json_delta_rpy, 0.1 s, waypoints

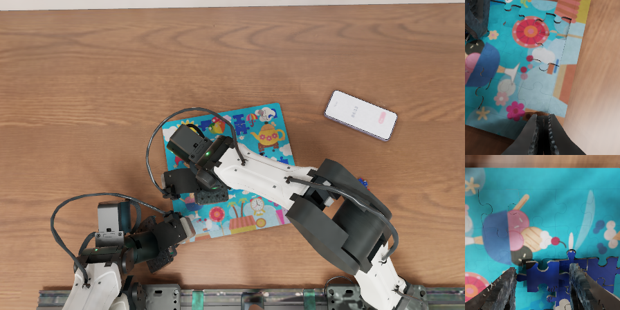R 247 108 25, 2 21 -98, 98 17 6, 41. L 138 157 20, 28 -60 -75, -90 -43 1, 0. Camera 27 30 890, 33 1 -95, 0 -100 -2

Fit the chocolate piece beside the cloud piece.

{"right": {"position": {"x": -0.5, "y": -1.9, "z": -1.1}, "rotation": {"roll": -0.4, "pitch": 0.4, "yaw": -0.1}, "grip": 0.40}, "left": {"position": {"x": -9.7, "y": 6.1, "z": -10.0}, "rotation": {"roll": 2.6, "pitch": 2.6, "yaw": 0.4}}}
